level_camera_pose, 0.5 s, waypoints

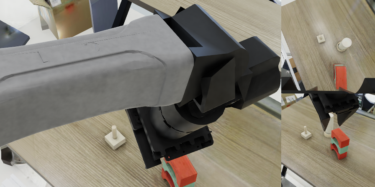R 37 475 281, -19 89 42, 92 1 39, 44. Camera 621, 0 76 65, 100 0 0
R509619320481589542592501539044

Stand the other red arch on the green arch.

R509617319483588543592498540044
